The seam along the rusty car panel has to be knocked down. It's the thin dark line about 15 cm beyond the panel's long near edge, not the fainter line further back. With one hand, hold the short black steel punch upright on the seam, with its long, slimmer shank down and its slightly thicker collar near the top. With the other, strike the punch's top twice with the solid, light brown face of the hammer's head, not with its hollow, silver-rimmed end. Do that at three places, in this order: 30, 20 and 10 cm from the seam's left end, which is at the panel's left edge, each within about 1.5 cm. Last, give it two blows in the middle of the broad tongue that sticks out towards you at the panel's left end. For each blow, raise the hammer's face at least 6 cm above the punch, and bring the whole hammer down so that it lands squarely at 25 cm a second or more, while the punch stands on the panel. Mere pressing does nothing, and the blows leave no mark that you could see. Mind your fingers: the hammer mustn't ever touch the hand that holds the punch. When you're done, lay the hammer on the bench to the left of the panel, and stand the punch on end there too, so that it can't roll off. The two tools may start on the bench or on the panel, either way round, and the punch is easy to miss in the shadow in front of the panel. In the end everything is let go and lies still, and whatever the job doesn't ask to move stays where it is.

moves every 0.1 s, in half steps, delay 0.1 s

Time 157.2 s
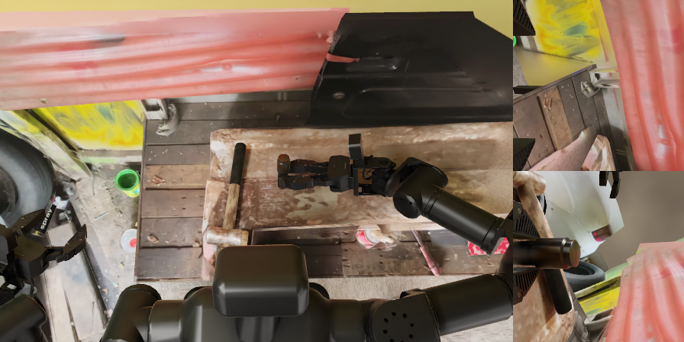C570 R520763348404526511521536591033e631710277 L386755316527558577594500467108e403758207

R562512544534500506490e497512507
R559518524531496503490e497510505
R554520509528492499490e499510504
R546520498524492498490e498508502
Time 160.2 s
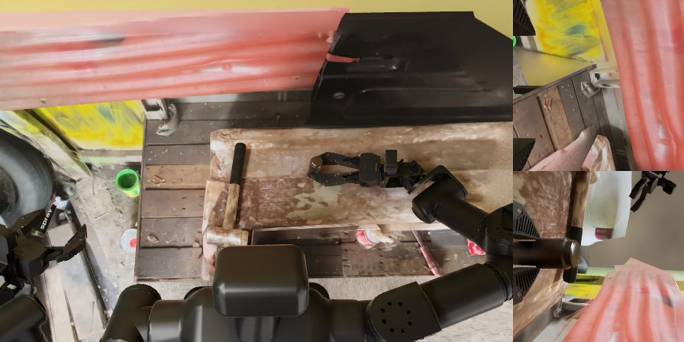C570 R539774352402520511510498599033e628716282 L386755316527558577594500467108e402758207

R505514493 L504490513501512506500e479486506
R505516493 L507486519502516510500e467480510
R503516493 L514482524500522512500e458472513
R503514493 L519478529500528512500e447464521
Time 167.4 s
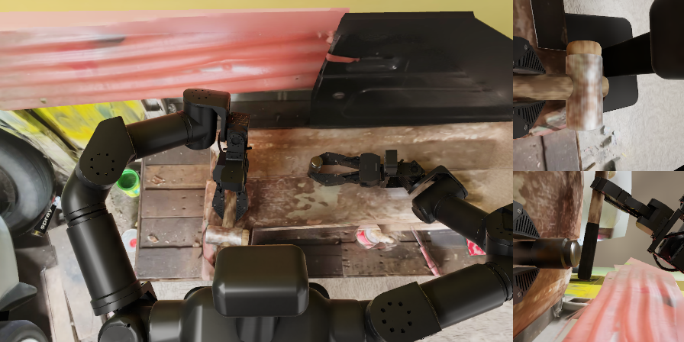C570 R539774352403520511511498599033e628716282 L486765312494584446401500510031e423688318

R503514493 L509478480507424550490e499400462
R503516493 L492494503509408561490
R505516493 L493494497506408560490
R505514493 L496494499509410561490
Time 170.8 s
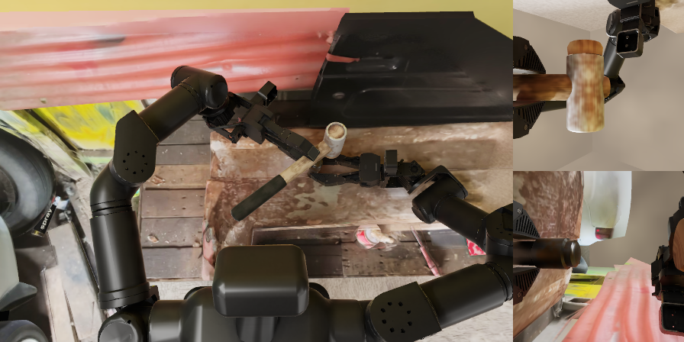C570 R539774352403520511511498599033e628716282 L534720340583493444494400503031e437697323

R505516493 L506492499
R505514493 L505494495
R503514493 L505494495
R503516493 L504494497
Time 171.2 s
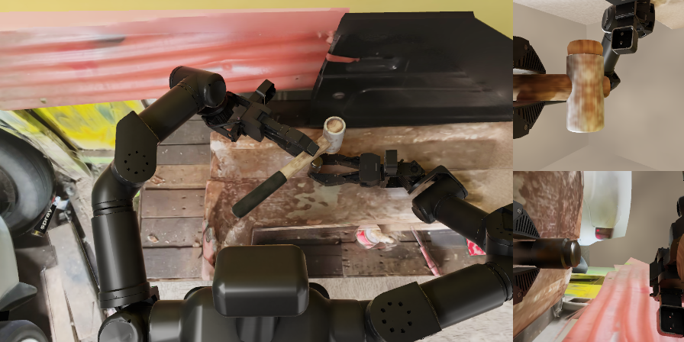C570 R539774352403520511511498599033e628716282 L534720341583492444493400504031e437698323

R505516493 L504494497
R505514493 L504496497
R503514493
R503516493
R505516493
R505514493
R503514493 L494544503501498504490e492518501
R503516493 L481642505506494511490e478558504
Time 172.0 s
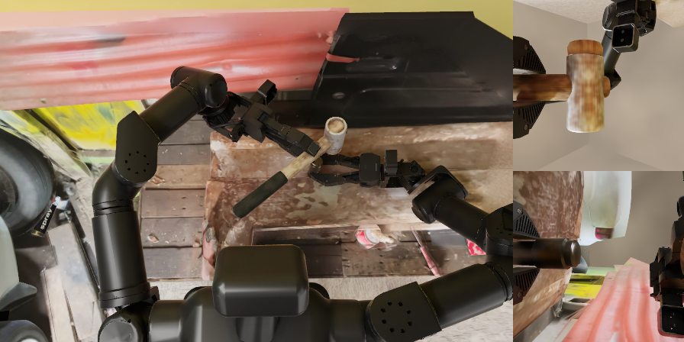C570 R539774352403520511511498599033e628716282 L535721341583492444492400503031e437701323

R505516493 L463724496510494521490e470590501
R505514493 L463698484505498519490e475580498
R503514493 L483590485501500508490e489540498
R503514493 L486594488505500507490e492540499
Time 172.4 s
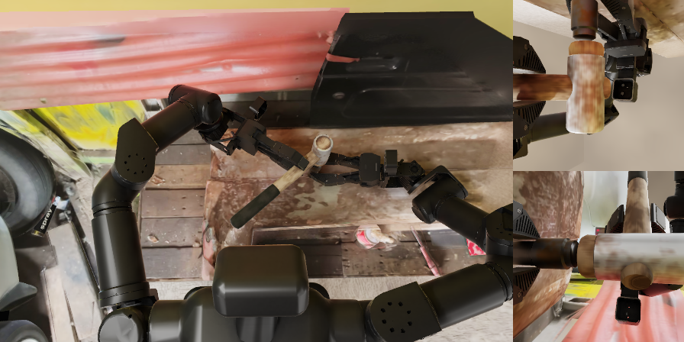C570 R540774352403520511511498599033e628716282 L532744342585500447498400496031e434709324

R503514493 L483578483495502509490
R503514491 L488558488503504516467
R503514491 L488558488503504516467
R503514491 L488558488503504516467
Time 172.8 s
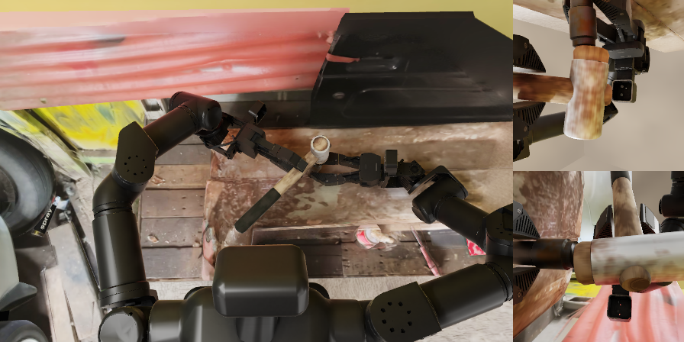C570 R540774353403520511511499599033e628716282 L531746341585496447495400499034e433712324

R503514491 L488558488503504516490
R503514491 L488558488503502516490
R503514491 L488558488503502516490
R503514491 L497490496500504510490e504482501
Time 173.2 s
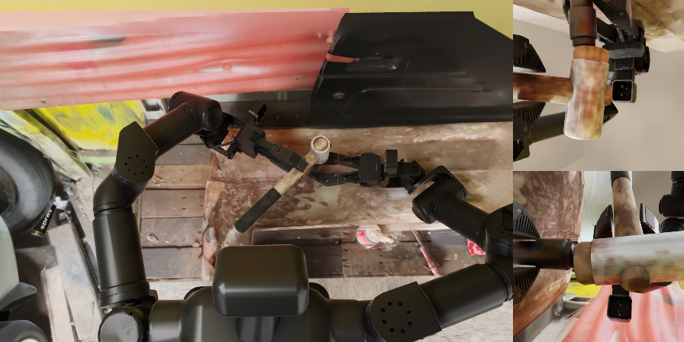C570 R540774353403520511511499599033e628716282 L531746341585496447495400499034e434709324

R503514491 L512364500492506499490e518434501
R503514491 L520302497490508490490e520416499
R503514491 L514360502498504488469e512444498
R503514491 L500472500502502500470
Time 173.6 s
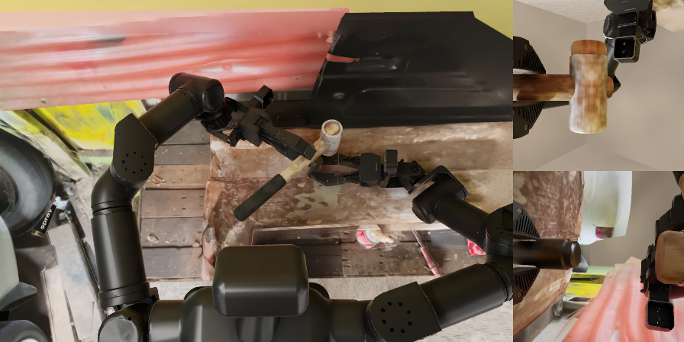C570 R540774353403520511511498599033e628716282 L534719340582490444491401505031e436702324

R503514491 L496516501501500504470
R503514491 L498506502
R503514491
R503514491
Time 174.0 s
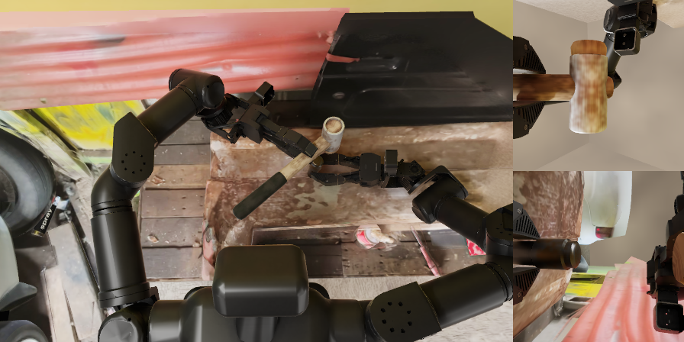C570 R540774353403520511511498599033e628716282 L533722340582491444493400505031e435703324

R503514491
R503514491
R503514491
R503514491
R503514491 L494570501505498507490e490526502
R503514491 L481698495511496518490e478578502
R503514491 L474736480510498521490e475596498
R503514491 L484634476500500512490e485558496
R500512490 L493562485504502511467
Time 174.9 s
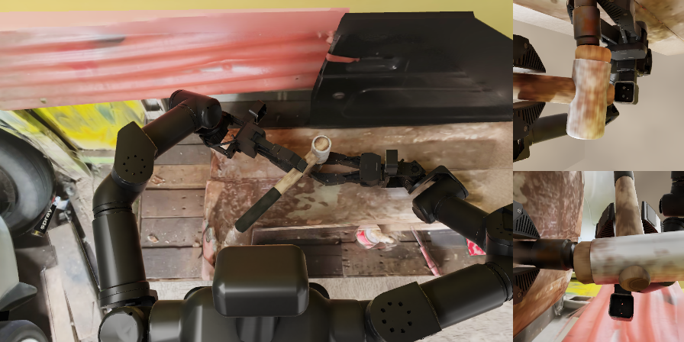C570 R540774353403520512512499599033e628716282 L531747340585496447495400500035e433712324

R498512488 L490556488505502515466
R498512488 L490556490503502516466
R500512488 L490556490503504516490
R500512488 L490556490503504516490
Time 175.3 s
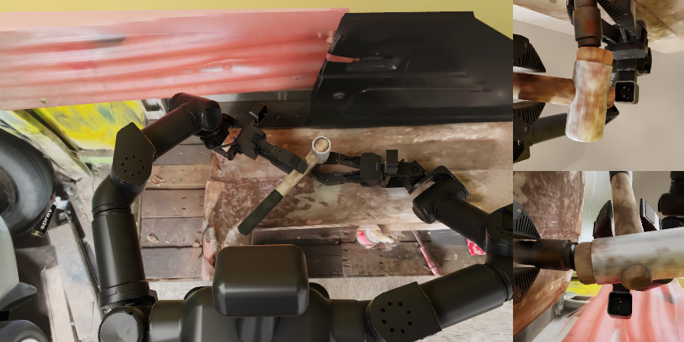C570 R540775353403520512512499599033e628716282 L531747340585496447496400499035e432713323

R498512488 L490556490503504516490
R498512488 L490556490503502516490
R500512488 L490556490503502516490
R498510488 L490544490502504514490
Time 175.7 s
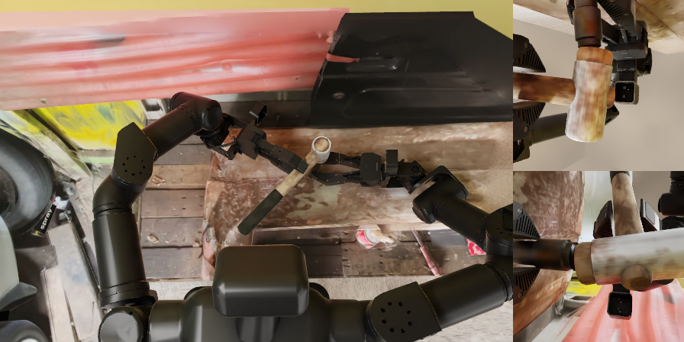C570 R540775353403520512512499599033e628716282 L531747340585497447496400500035e433712324

R498510488 L492532489502504512490
R498510488 L492522491502504512490
R500508488 L494512491502504510490
R500508488 L497500492499502506490
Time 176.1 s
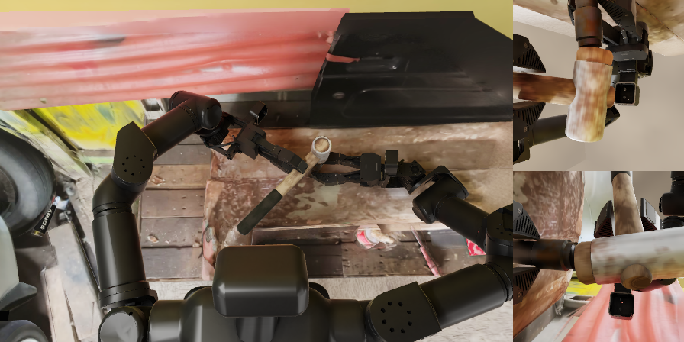C570 R540774353403520512512499599033e628715281 L531747340584499446498400499035e433712324

R500508488 L499490494
R500508490 L499482496498502502490
R500506490 L502472498500502498490
R501506492 L504480499500502498468
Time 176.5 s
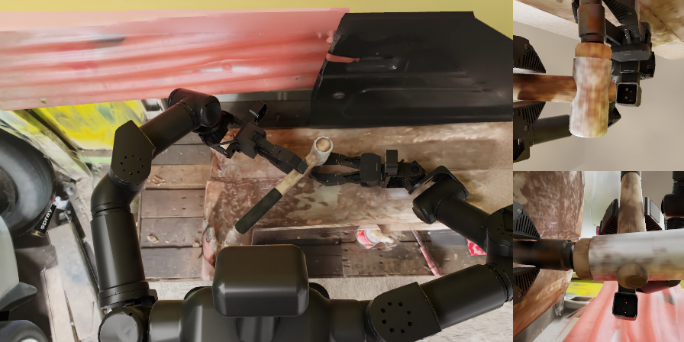C570 R540774353403520511511499599033e628715281 L531744339584500446500400500031e431709323

R481484493498496498490 L477452498497502496470
R460462493500494498490 L451420496495504495470
R436444495504494501490 L429414500496502490470
R428428508507498505490 L426432494497502492490
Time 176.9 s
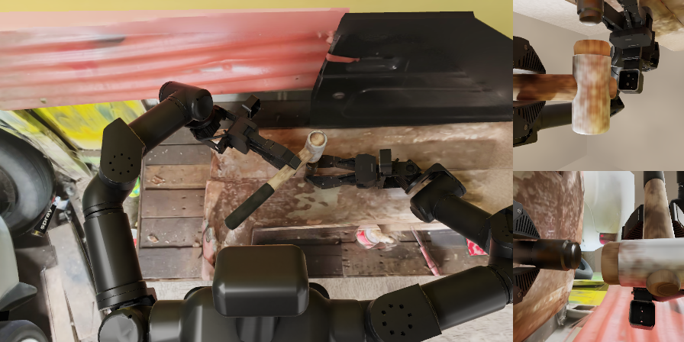C570 R533772350403523507508501600033e629713281 L522732339583495444496400503031e426705322

R424426507507496503490 L421446491495504493490
R422428505507496503490 L422442493497504492490
R450448507507498503490 L457460495e472474489
R481468505505498503490 L487482498e493480495
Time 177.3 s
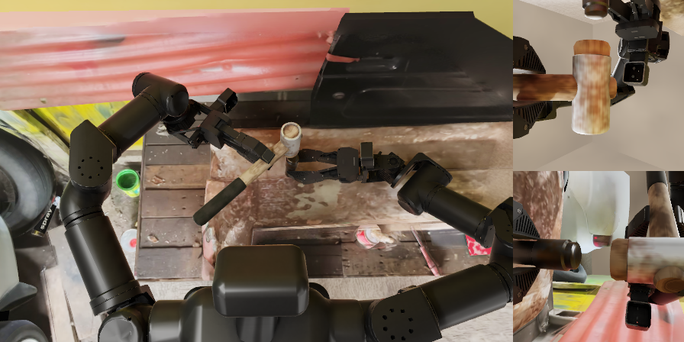C570 R521762350403522505505499600033e628711282 L508723339582490444492400506031e417702320

R497484509 L501498494
R497484509 L501500496
R498484511
R498484511
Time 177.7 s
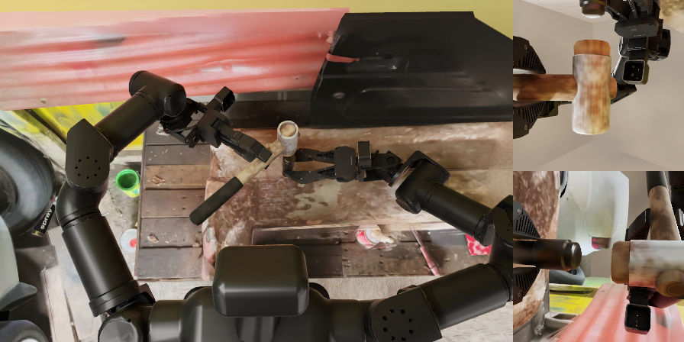C570 R520762350403522505505499600033e628711283 L508723338582491443493400506031e417700319

R497486509
R499492504
R498496502
hold
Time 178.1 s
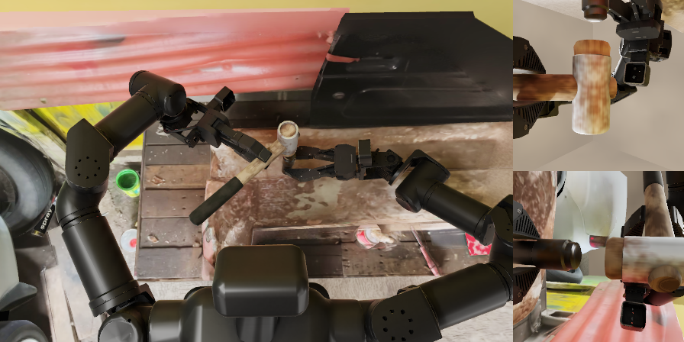C570 R520760351402521506505498600033e627711284 L508723338582491443493400506031e417700319

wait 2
R490534504e489510520
R472596503502502500490e467534556
R466622490e458544562
R480582479496496499490e476530535
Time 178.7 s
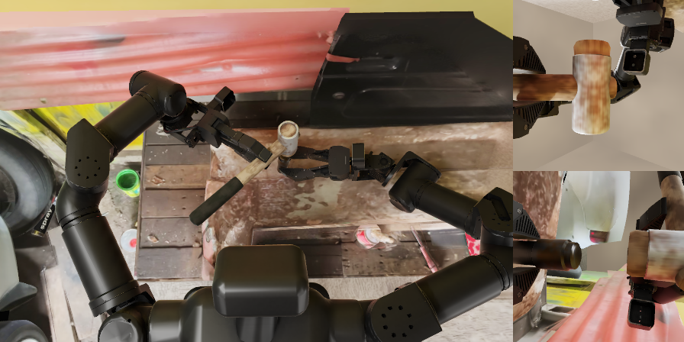C570 R516773352402521507507496600033e624714289 L508723338582491443493400506031e417700319

R494526491
R501514494
R503514493
R503514493
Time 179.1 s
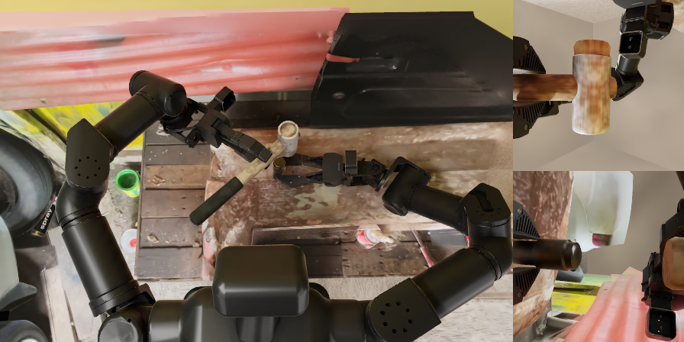C570 R515774351402519507506495600033e622717292 L508723338582491443493400506031e416702319

R503514493
R503514493
R503512493
R501512494
R501514494 L494568501503498506490e494528501
R501512494 L477692494509496517490e486576500
R501512494 L466732481508498521490e483592497
R503512495 L476636480500500512490e489556496
R503512493 L488586488505502507468e495534497
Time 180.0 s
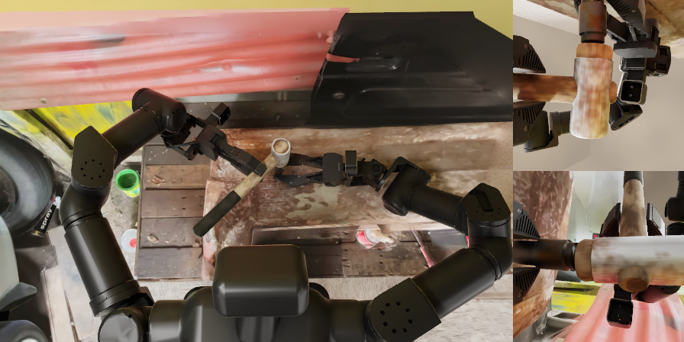C570 R515774351402519507506495600033e622717292 L506745338583497444496400499031e415709319

R501512494 L485574484498500511470
R501512494 L483590487503502516470e498528498
R501512494 L485574484498502514470
R501512494 L488564490503502518468
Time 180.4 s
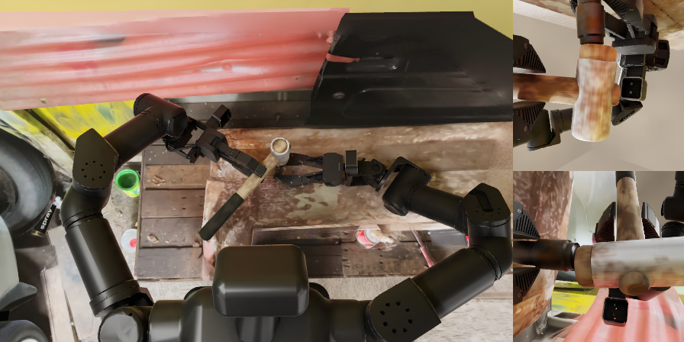C570 R515774352402519507506496600033e622717292 L506746337583494444493400501034e414711319

R501512492 L486562492503502518467
R501512492 L486562492503502518467
R501512492 L486562492503502518490
R501512492 L498498500498500513490e502486500
R501512492 L513376504490502502490e506444501
R501512494 L516318499486506492490e508428501
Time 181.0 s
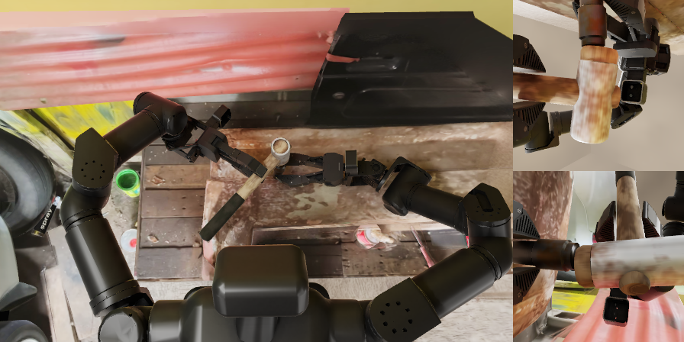C570 R515774351402519507506495600033e622717292 L506741337583496444499400506031e415708319

R501512494 L515364504498502486470e506452499
R501512494 L502468500502500498470
R501512494 L496514499501500504470
R501512494 L496506501
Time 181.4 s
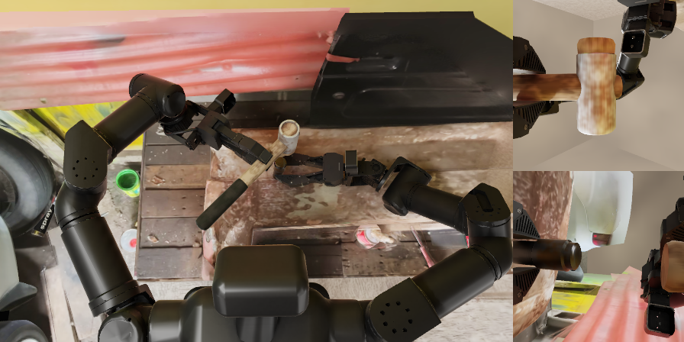C570 R515774351402519507506495600033e622717292 L508723337582490443493401507031e416701319

R501512494 L496502503
R501512492 L498500502
R501512494
R501512494
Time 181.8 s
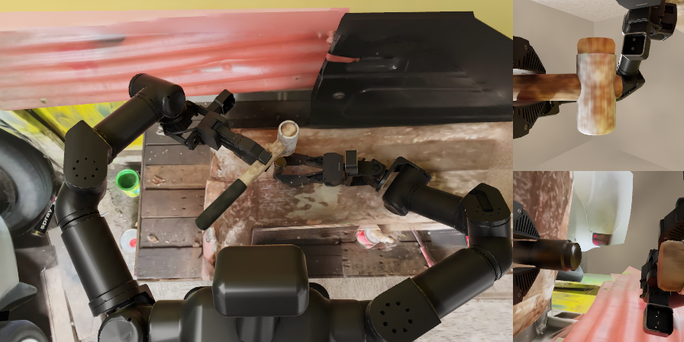C570 R515774351402519507506495600033e622717292 L508724337582490443493401507031e415704319

R501512494
R501512494 L496566499503498506490e496526501
R501512494 L485686486509498517490e490574500
R501512494 L479726471510500521490e489588496
R501512494 L485630472500502512490e495552497
R501512492 L491564483502504512467
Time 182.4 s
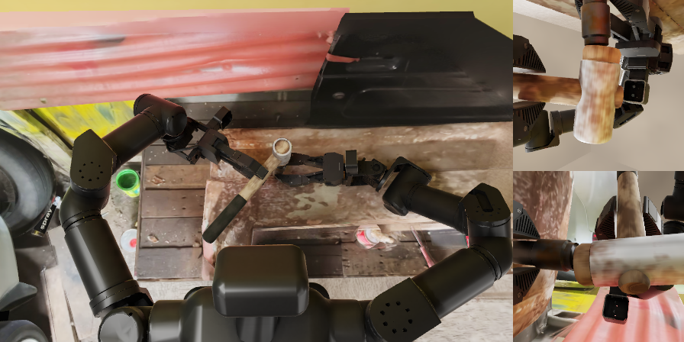C570 R515774352402519507506496600033e622717292 L507747335583494444495400503035e414711318

R498510490 L490556488503504516466
R498510490 L490556490503502516466
R498512490 L490556490503502516466
R498512490 L490556488503502516490
R498510490 L490556488503502516490
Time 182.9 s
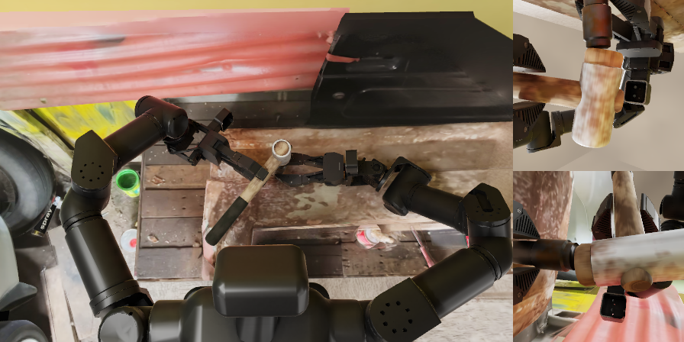C570 R515774352402519507506496600033e622717292 L507747335583494444494400502035e414712318

R498510490 L490556490503504516490
R498510490 L490556490501504516490
R498510490 L490544490500502514490
R498510490 L490532492500502512490
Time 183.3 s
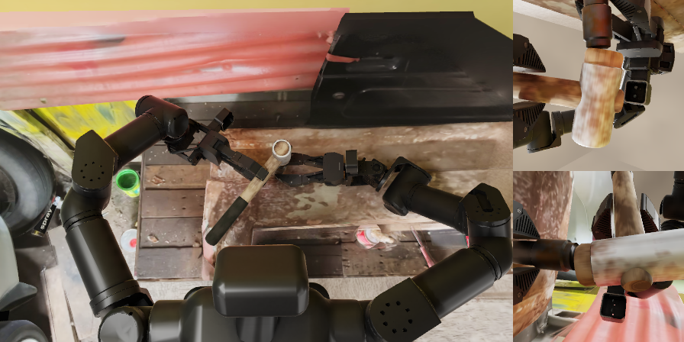C570 R515774352402519507506496600033e622717292 L507747335583494444495400503035e414712319

R498508490 L492522491500502512490
R498508490 L493510493500502510490
R501508492 L495500495499502506490
R501506492 L497492496
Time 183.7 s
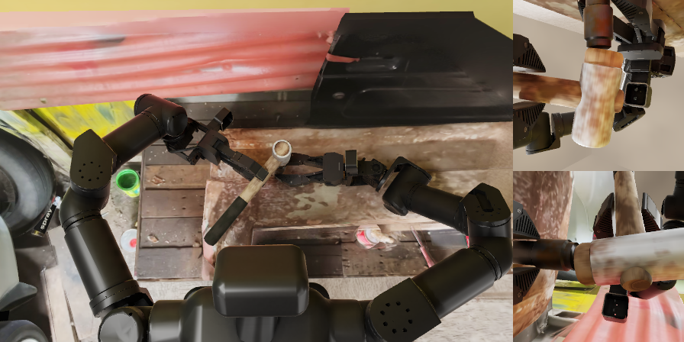C570 R515774352402520507506496600033e622717292 L506746335582497444498400503035e414711319

R501506492 L500482500
R501506492 L500476502498502500490
R501506492 L500486500500502500469
R480482491 L477458494499498494470e476466490
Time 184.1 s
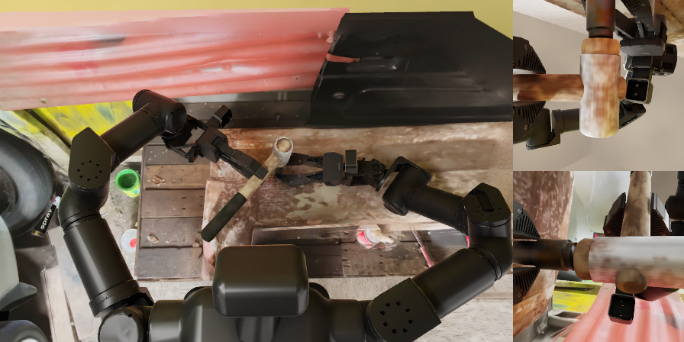C570 R515774352402520507506496600033e622716292 L506743335582497443499400504031e412707318

R460460491 L452424490496496490470e449452474
R437440490502498500490 L429410490496494490490
R429424500507500503490 L426416484496494490490
R423420499507498505490 L424416483496494489490
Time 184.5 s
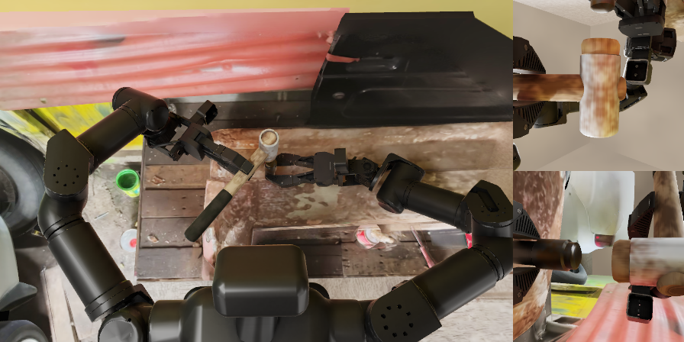C570 R505768350403523507506497600033e622713294 L494728333584490447492401507031e403701312

R420422497505498505490 L426412484496496489490
R449446499 L458448489499498494490e473472474
R480468499 L489482496e494480491
R497488505 L501504496
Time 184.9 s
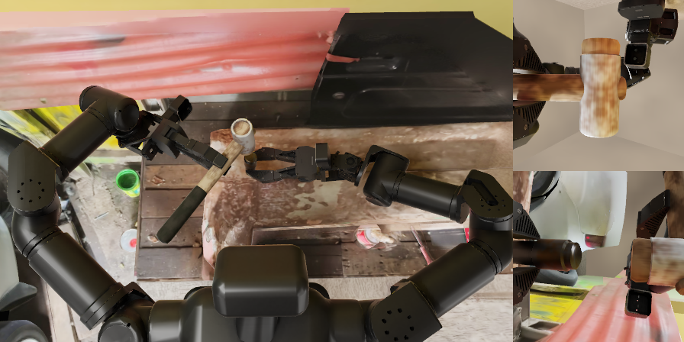C570 R495760349402521506505495600033e620711297 L484716332585484449486401508031e395697306

R499488504
R498488502
R498488502
R498488502
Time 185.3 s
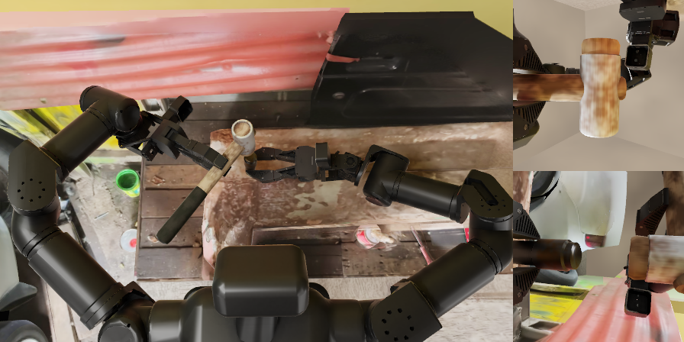C570 R495759350402521506505495600033e620711297 L484717331584484449487401508031e395696306

R498490502
R498494502
hold
hold
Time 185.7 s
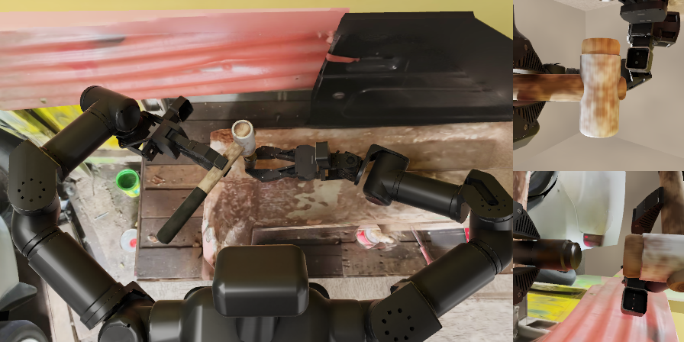C570 R495758350402520506505495600033e618712299 L484717331584484449487401508031e395696306

hold
R490538504e485512519
R470608503500500498490e454544549
R466640490497498494490e444556552
R480592481495498495490e466536528
R495530493
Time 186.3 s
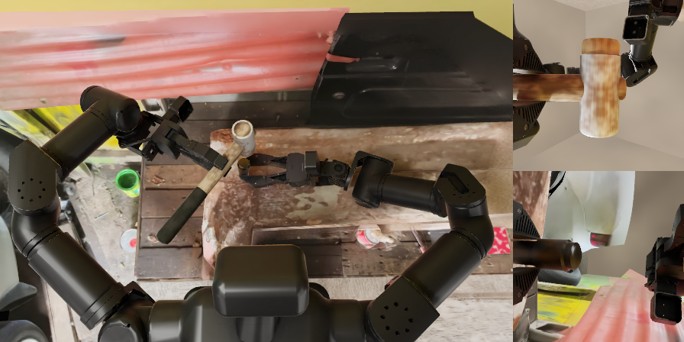C570 R490774350402520507506494600033e612717304 L484717331584484449487401508031e395697306

R501516496
R501516496
R503516495
R503516495
R503514495
R503514495
R503514495
R501514496 L497548505501498504490e501518504
R501514496 L489654508506496513490e499558508
R503514495 L477742496508496521490e497590509
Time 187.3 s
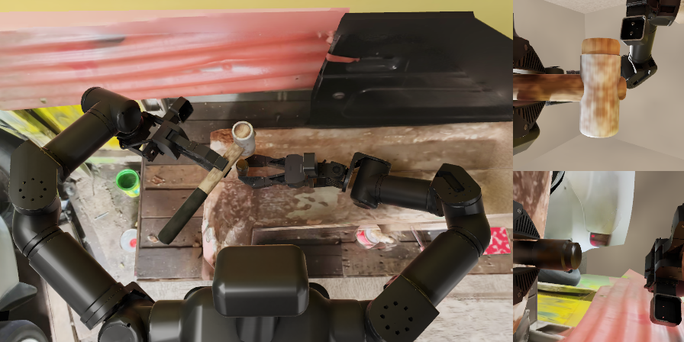C570 R490774350402520507506494600033e612718305 L484729332585490449490401504031e395700307

R503514495 L475710482503496518490e496580503
R503514495 L485598486499498508490e498538498
R503512493 L488562490500500514467
R503512493 L486578490501500518469e500518500
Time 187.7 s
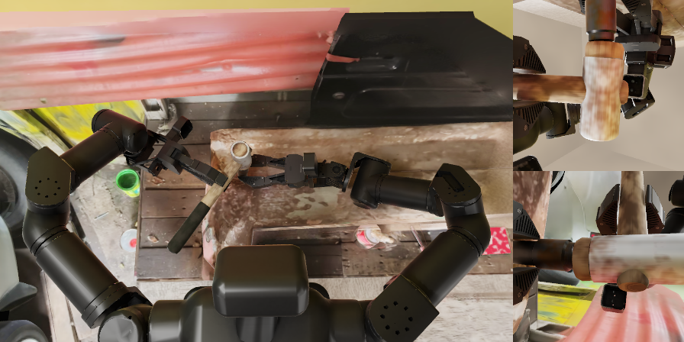C570 R490774351402520507506494600033e612718305 L482745332586490450489401502031e395709307

R503512493 L486574488499500518470
R501512494 L488560492501500516467
R501512492 L489556494501500516466
R501512492 L488556492501500516466
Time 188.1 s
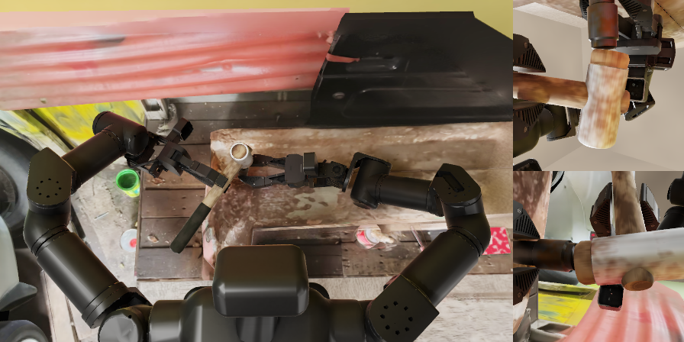C570 R490774351402520507506494600033e612718305 L482747331586490450490401502035e395709307

R501512492 L488554492501500516466
R501512492 L488554492501500516490
R501512492 L496508501498500511490e498492498
R501512492 L511402506490500502490e497460496
R501512492 L520300499486504488490e494430491
R503512491 L519286493492506477468e496432489
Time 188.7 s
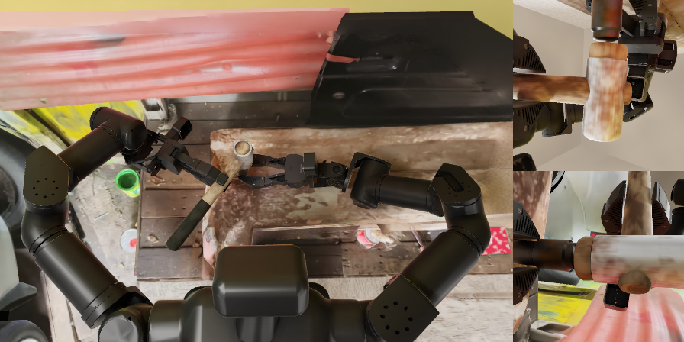C570 R490774351402520507506494600033e612718305 L484730331586486451490401511031e395705307

R503512491 L507396491500504490470e497466492
R501512494 L497488494500500502470
R501512494 L496504501498500502470
R503512491 L498500500
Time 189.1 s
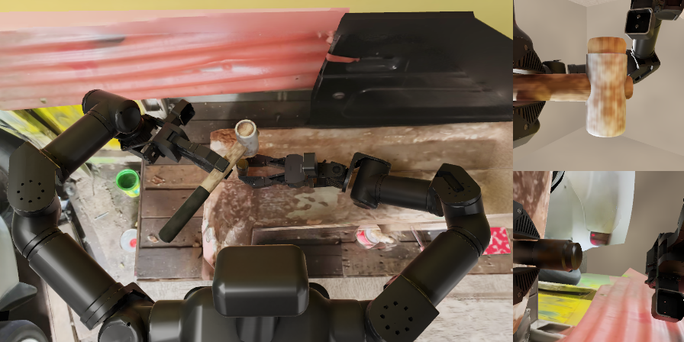C570 R490774351402520507506494600033e612718305 L485717330584482449486402511031e395698306

R503512491
R501512494
R501512494
R503512491
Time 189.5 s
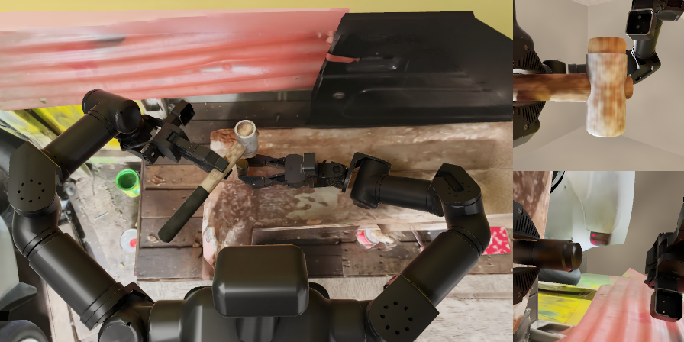C570 R490774351402520507506494600033e612718305 L485717330584482449486402511031e394701306

R503512491
R501512494 L495548507503496504490e496518499
R501512494 L482654511508490513490e489558498
R503512491 L465742500510490523490e485588493
R503512491 L465712484503494520490e488578492
R501512494 L483596485499498508490e495536493
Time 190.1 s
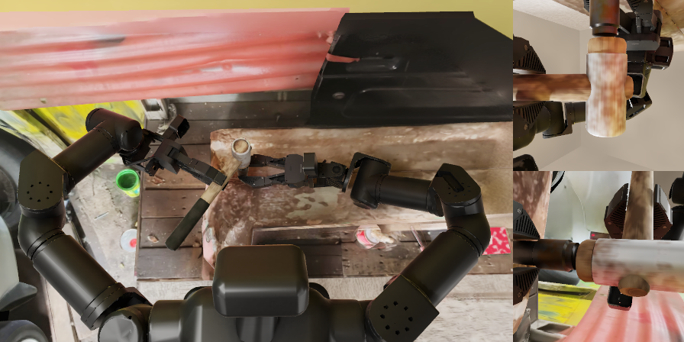C570 R490774351402520508506494600033e612718305 L481746331588489453490401504034e393709305

R501512492 L489562486500500514467
R501512492 L492552487500502514465
R501510492 L492550487500502514465
R501510492 L492550489500502514465
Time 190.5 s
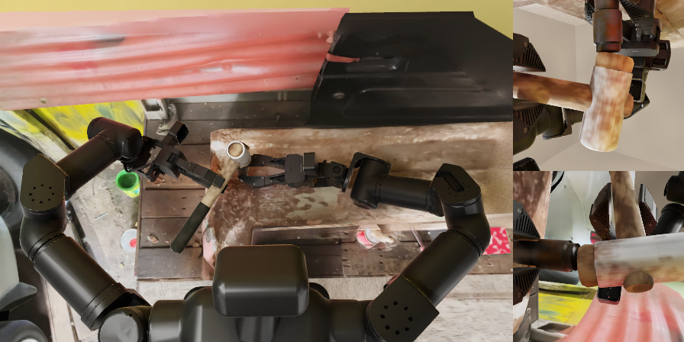C570 R490775351402520508507494600033e612718305 L481748331588489454490401504036e392712305

R501510492 L492550489498502514490
R501510492 L492550487498502514490
R501510492 L492550487498502514490
R501510492 L492550489498502514490
R501510492 L494538489498502514490
R501510492 L494526489498504513490
R501508492 L496516489500504510490
R501508492 L498506490497504509490
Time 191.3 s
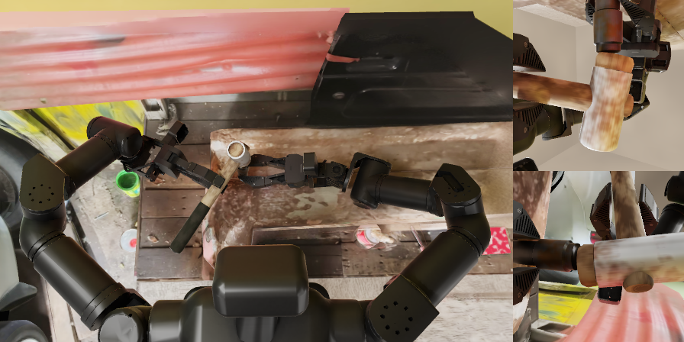C570 R490775351402520508506494600033e612718305 L481748331588491454492400504036e392711305

R501508492 L500496490497504507490
R503506491 L503486491498504502490
R503506491 L503478493
R501506492 L503476495498502498467
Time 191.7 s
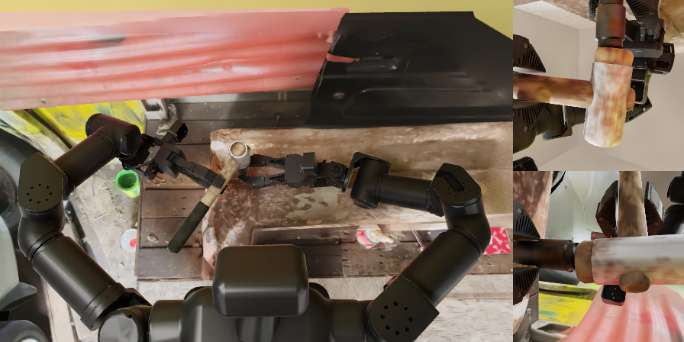C570 R490774351402521507506494600033e612717305 L481745330588491452493400505032e392709305

R501506494 L503486495498502500469
R498484474500490498490 L491460471502510500470
R494460452500484498490 L483426448504520497470
R487440427500482500490 L476414431505522493470
